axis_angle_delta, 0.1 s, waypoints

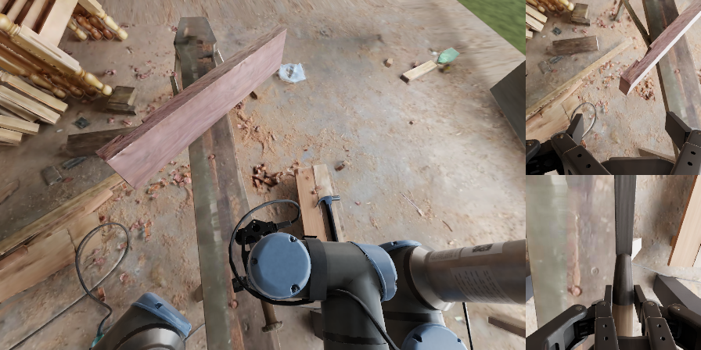R 174 -27 519, -1 0 -100, 14 -99 0, 26. L 376 372 851, 48 1 -88, 0 -100 -1, 88. Camera 153 20 1118, 45 -13 -89, -13 -99 8

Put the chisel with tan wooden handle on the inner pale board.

right position: 3.9 -8.6 7.0; rotation: 0.76 -0.65 -0.01 0.1; gripper: 0.0
